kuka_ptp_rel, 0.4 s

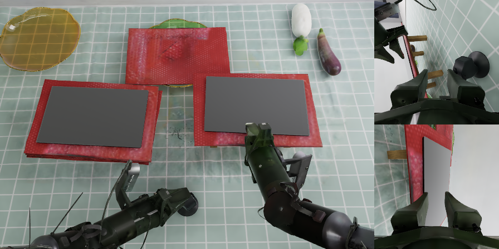R joints 52 80 -29 74 -38 47, 303 -124 145, 88 14 -45, 45 1 89, 27. L joints -59 78 -11 -1 -37 -91, 174 29 98, 49 -76 -43, -24 35 -90, 30. Camera -8 1 813, 45 2 -89, 1 -100 -2

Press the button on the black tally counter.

R: PTP_REL {A1 -15.30, A2 -6.31, A3 14.01, A4 -45.36, A5 -2.71, A6 29.43}
R: GRIP(35.2)
L: PTP_REL {A1 -0.18, A2 12.14, A3 1.08, A4 -0.10, A5 -12.99, A6 -0.28}
L: GRIP(31.1)
